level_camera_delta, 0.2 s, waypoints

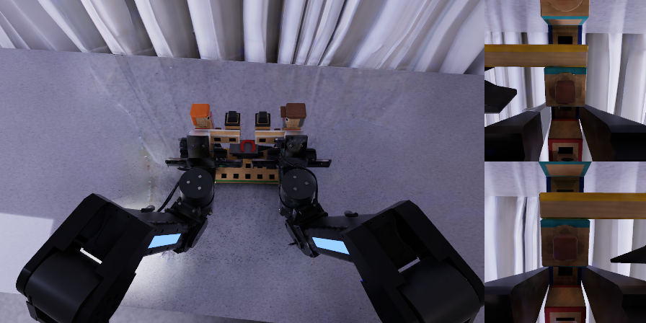R 98 575 331, 3 15 99, -100 1 3, 31. L -93 575 335, 3 15 99, -100 0 3, 31. Camera 709, -2 91 42, 100 2 0

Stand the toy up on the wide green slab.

R501484502506501501486 L501484503506500499486
